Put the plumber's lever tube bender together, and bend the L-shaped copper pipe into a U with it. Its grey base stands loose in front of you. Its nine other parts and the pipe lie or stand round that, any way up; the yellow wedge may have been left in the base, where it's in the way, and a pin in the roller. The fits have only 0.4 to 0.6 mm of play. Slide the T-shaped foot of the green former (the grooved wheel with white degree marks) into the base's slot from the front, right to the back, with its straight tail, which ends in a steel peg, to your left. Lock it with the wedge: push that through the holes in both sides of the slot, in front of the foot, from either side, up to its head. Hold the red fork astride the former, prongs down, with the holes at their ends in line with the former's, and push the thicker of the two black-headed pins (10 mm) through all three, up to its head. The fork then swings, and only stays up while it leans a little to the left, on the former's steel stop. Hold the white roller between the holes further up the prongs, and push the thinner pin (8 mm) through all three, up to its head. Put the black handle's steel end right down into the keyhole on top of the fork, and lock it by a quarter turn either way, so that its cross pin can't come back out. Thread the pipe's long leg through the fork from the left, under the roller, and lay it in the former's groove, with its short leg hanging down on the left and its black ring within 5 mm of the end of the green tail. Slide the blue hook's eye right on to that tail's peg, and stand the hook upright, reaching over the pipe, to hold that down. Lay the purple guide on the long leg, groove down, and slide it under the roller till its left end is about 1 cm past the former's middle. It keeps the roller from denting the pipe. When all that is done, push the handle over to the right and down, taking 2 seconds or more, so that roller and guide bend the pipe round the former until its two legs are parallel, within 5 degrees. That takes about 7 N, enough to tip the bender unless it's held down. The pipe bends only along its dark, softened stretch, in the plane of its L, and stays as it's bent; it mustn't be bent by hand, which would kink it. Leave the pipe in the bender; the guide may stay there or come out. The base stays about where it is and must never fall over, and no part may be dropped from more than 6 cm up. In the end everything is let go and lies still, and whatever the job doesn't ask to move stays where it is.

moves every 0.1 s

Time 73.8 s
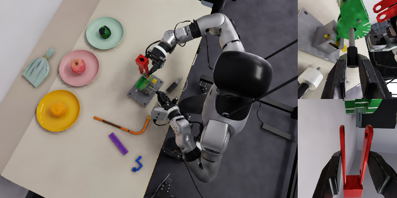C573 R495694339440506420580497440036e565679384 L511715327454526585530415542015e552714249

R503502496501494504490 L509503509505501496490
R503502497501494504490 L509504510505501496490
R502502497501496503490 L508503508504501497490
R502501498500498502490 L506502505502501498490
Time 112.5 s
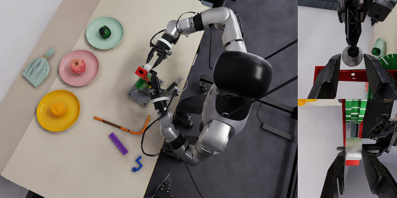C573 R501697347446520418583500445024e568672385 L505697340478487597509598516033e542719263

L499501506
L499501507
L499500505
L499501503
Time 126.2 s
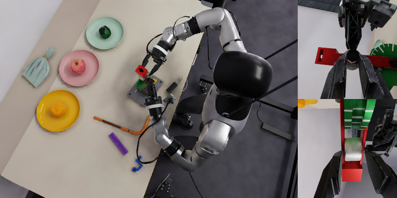C573 R496699340444523420582501443033e563671383 L502699335483483597514597519015e539716258

L500500500500500500490
L500500500
L500500499
hold
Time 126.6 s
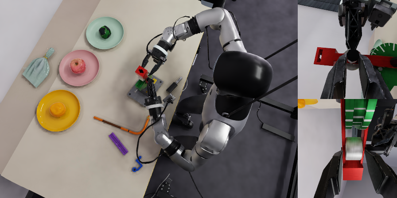C573 R496699340444523420582501443033e563671383 L501699335482483597515597520015e538716258

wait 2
L499499501
L497499502
L496499503
L495499503
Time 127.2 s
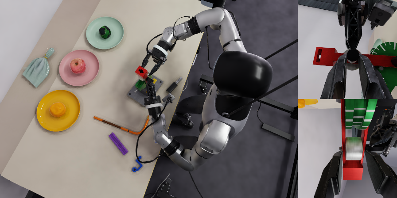C573 R496699340444523420582501443033e563671383 L500699335482484597514597519015e538716258

L497499502
L498499501
hold
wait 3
L499499500501500500516
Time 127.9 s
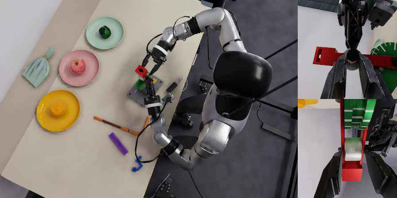C573 R496699340444523420582501443033e563671383 L500699336483484597514597519016e537716259

L499499500501500500516
L499499500501500500512
L502498501
L502498500
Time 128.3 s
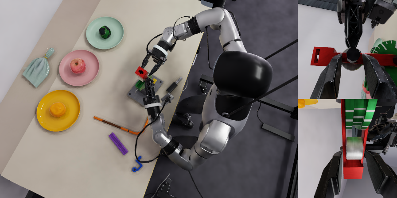C573 R496699340444523420582501443033e563671383 L499699336482483597515597519030e537716259

hold
hold
L502500496
L503501492
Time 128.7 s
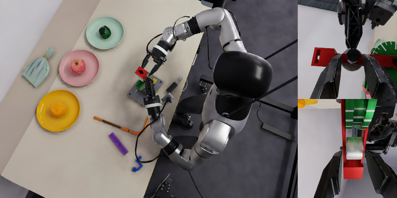C573 R496699340444523420582501443033e563671383 L500699335483483597515597519030e538716258

L504502485499500501500
L504502480
L505500475
L505499473499500500500
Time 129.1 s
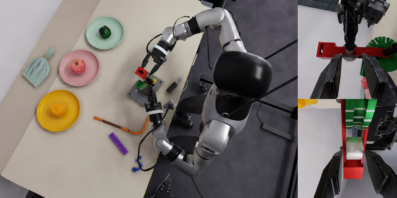C573 R496699340444523420582501443033e563671383 L502701328483485597514597518030e540714253

L502488478496500497518
L500478483492499495518
L497467491489498491510
L496462496486497489500
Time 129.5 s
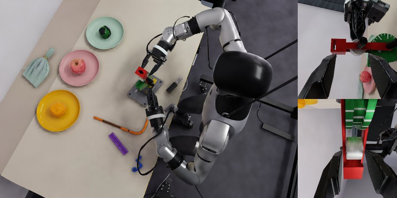C573 R496699340444523420582501443033e563671383 L502693323481497598520598507047e538709246

L496471499490498491500
L496473498488497490500
L494471498486497488500
L495474498488497490500
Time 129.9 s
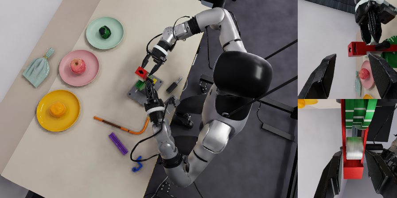C573 R496699340444523420582501443033e563671383 L501680324481512597528596494048e527701246

R500500500500500500507 L494476497487496488500
R500500500500500500507 L492473497485495487500
L492477497487496490500
R502499503 L494486500486496487500
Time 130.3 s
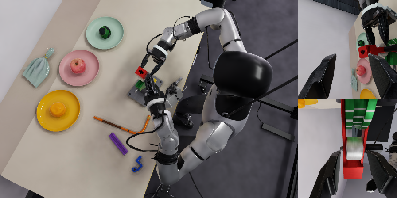C573 R496699340444523420582501443040e563671383 L502670324482528594536591480048e515687249

R504498506 L495488503484496485500
R507497511 L504498511482499486500
R509496514 L511518517481500484500
R507496510 L507522513486500488500
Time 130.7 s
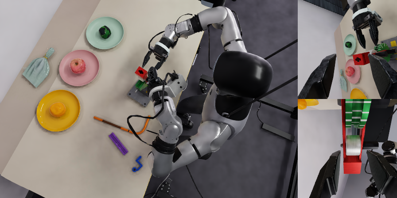C573 R499699344445524420582501443040e565670384 L506669329489548587546580461048e509675256

R507495512 L508523513488500491500
R509495515 L511524516488501492500
R510494517 L514522519489502494500
R511493521 L514523519488502493500
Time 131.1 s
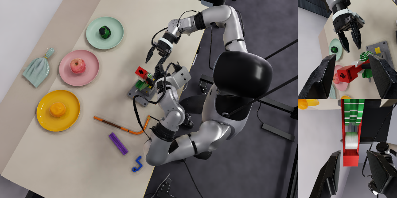C573 R502697348445524420583501444040e569669385 L513678335499562579549569446048e505672265

R512491525 L514524520488502493500
R512491526 L512520520489501494500
R512489529499501501540 L510521521489500494500
R513488533499501501540 L511521522489501494500
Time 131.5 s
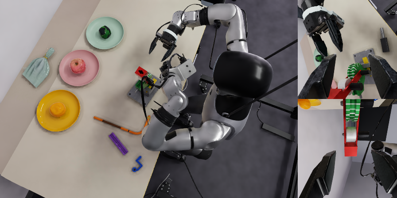C573 R507695357446524419583500444063e573668385 L521687342511573567550555433048e503671276

R512488533500501502527 L510520521490501495500
R511488531500501502508 L508523518489498495500
R511487530 L507526516488496495500
R508489524499502502500 L503520512491496497500
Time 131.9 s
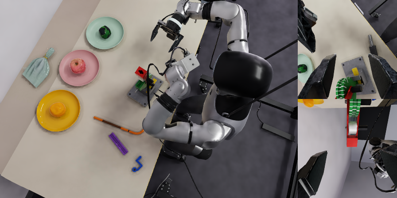C573 R511691367446523419583502445080e574668385 L528698347518582554551539423048e504672287

R504494515499503501500 L498522505491492498500
R501497507 L496528500489490498500
R500497504 L496522499491491498500
R500497503 L494524497490489498500
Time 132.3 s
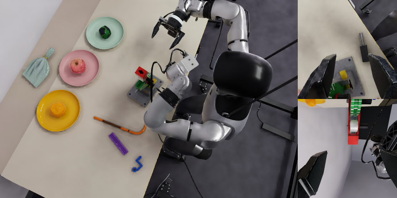C573 R512691369445523420583502444080e575667385 L529707346518588543557526422048e505675291

R500498503 L494528496489488498500
R500498503 L495525497491490498500
R500498502 L494522497492490499500
R500499502 L495520498493491500500
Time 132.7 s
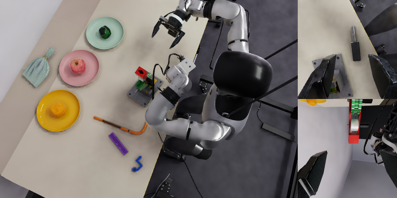C573 R512690369444522420582502443080e575667385 L530717343518593532565513425048e507679294

L495519499493492500500
L493515500495492500500
L493508502498494500500
L494506502498495501500e500497502
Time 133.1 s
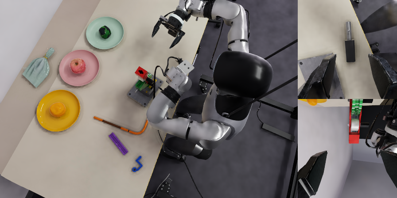C573 R512690369444522420582502443080e575667385 L530723342517595526569507428048e508682295

L495505503498496501500e500496503
L498506501497496499500
L497505502498496499500
L497505502499496500500
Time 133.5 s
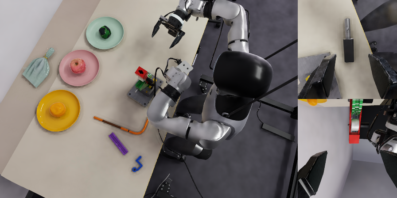C573 R512690370444522420582502443080e575667385 L530726341517596522571503429048e508682296

L497505502499496500500
L497504502499496500500
L495501503500497500500
L495499503
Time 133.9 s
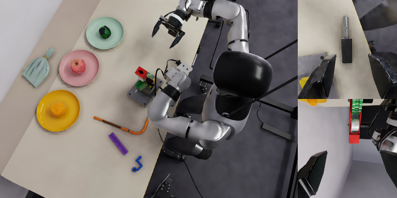C573 R512690370444522420582502443080e575667385 L530728341518596520572501431048e509683297

L496497504
L495497504501497501500
L495497504
L495497504
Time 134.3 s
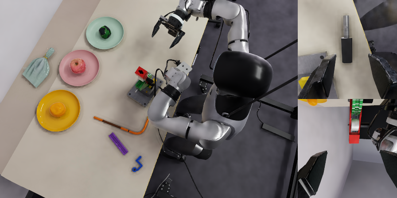C573 R512690370444522420582502443080e575667385 L530729341517597520573501431048e509683297

L497496504
L498497503
L499498502
hold
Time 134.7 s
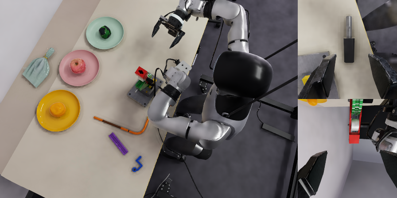C573 R512690370444522420582502443080e575667385 L529728341517596521574502432048e509683297

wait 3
L499509502
L499518504
L499524504
L500523503500500501500
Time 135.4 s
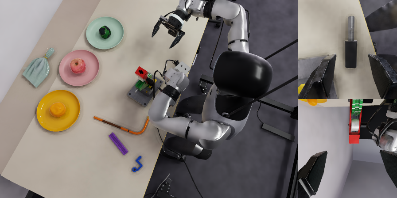C573 R512690370444522420582502443080e575667385 L529732343517596521574502433048e509686297

L500519502
L500516502
L500514501
L501512501
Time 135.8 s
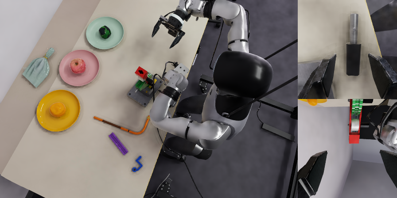C573 R512690370444522420582502443080e575667385 L529738344516596522574503433048e511689297

L502511500
L502508500
L501508500
L501509500
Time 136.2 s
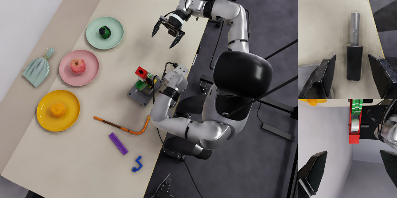C573 R512690370444522420582502443080e575667385 L529741344515596522574503433048e511691297

L502508500
L502505499
L502503499
L502503499
L502502499
L502502499
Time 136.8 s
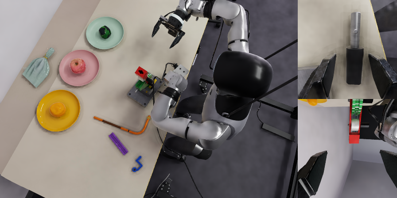C573 R512690370444522420582502443080e575667385 L529742344515596522574503433048e512691297

L501502499
hold
hold
hold
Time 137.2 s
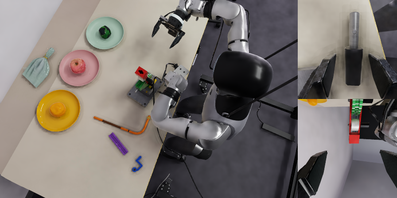C573 R512690370444522420582502443080e575667385 L529743344516596522574503433048e512692297

hold
L500500500500500500460
L500500500500500500460
L500500500500500501467
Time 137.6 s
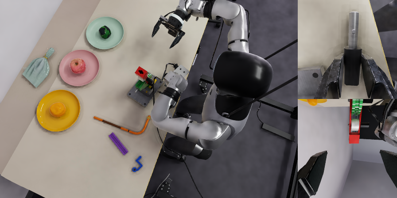C573 R512690370444522420582502443080e575667385 L529743344516596522574503433024e512692297

L500500500500500500478
L500500499500500500478
L500500499500500500478
L501490500
L501479500
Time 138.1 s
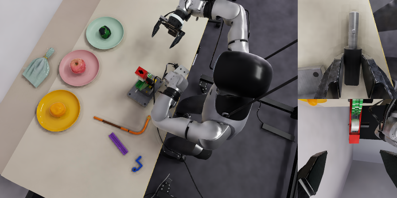C573 R512690370444522420582502443080e575667385 L529741344514597522574504433024e512691297

L501471500
L502470500
L501481499
L500491499
